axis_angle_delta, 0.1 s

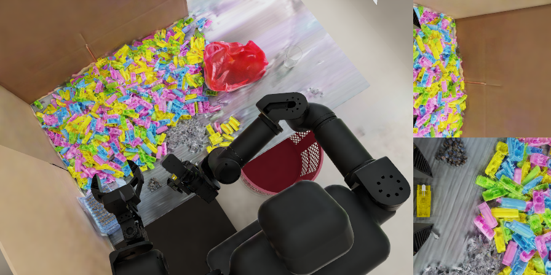R 386 144 34, 47 17 -87, 33 -94 0, 56. L 472 295 254, 94 -14 -30, -14 -99 2, 94. Camera 147 167 1326, 22 -14 -97, -54 -84 -1

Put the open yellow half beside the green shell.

right position: -0.1 0.0 -0.1; rotation: 0.57 0.42 -0.71 0.2; gripper: 5.7
left position: -0.1 0.2 -0.2; rotation: 0.41 0.72 0.56 0.3
